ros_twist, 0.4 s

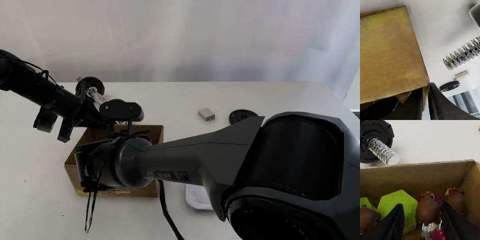R 402 94 77, 81 -5 -58, -6 -100 0, 40. L 458 183 95, 17 -66 -73, 96 -5 27, 6. Camera -8 -16 457, 80 1 -60, 0 -100 -1

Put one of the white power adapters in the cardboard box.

right_twist: {linear: {x: 0.024, y: -0.028, z: 0.127}, angular: {x: 0.00, y: 0.02, z: 0.09}}
right_gripper: {position: 0.039}
left_twist: {linear: {x: 0.000, y: 0.000, z: 0.000}, angular: {x: 0.00, y: 0.00, z: 0.00}}
left_gripper: {position: 0.001}
